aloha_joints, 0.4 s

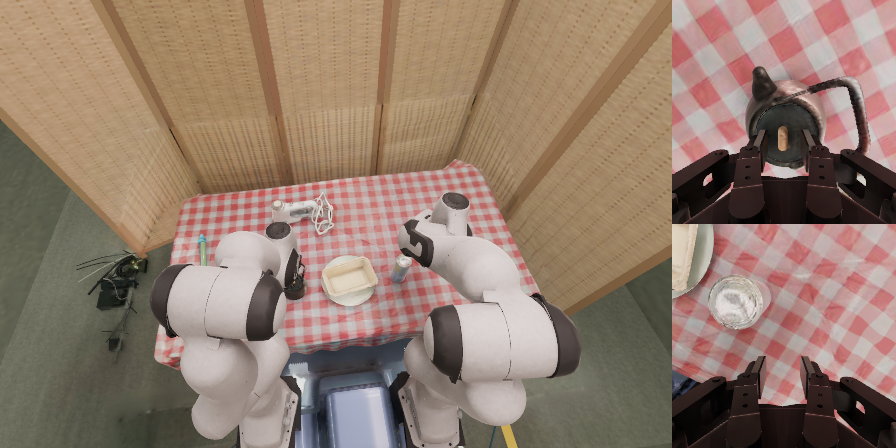R joints -25 -18 21 -156 10 139 -92, 384 -289 178, 0 0 -100, 57 -82 0, 32. L joints 50 -2 -62 -160 -7 158 -115, 373 179 84, 0 -1 -100, 90 -44 0, 30. Camera -144 36 1212, 55 -2 -83, -4 -100 -1
[0.869, -0.043, -1.079, -2.788, -0.117, 2.765, -2.001, 0.35, -0.437, -0.314, 0.361, -2.731, 0.167, 2.428, -1.612, 0.37]

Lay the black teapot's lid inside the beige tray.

[0.874, -0.041, -1.079, -2.792, -0.109, 2.770, -2.003, 0.35, -0.437, -0.314, 0.361, -2.731, 0.167, 2.428, -1.612, 0.38]
